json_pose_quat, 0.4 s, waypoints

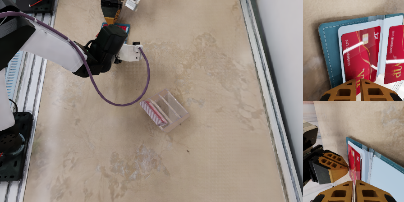R 285 43 50, 14 85 -51, -12 -50 -86, 0. L 258 142 25, -12 -68 -72, -15 -70 69, 0. Camera 382 -537 753, 2 44 -90, 100 -3 1
{"right": {"position": [0.285, 0.043, 0.050], "rotation": [0.493, -0.865, 0.084, -0.031], "gripper": 0.000}, "left": {"position": [0.258, 0.142, 0.025], "rotation": [0.373, 0.923, -0.094, -0.027], "gripper": 0.000}}

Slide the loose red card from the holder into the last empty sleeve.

{"right": {"position": [0.284, 0.041, 0.041], "rotation": [0.528, -0.845, 0.082, -0.032]}, "left": {"position": [0.255, 0.148, 0.020], "rotation": [0.357, 0.929, -0.087, -0.036]}}
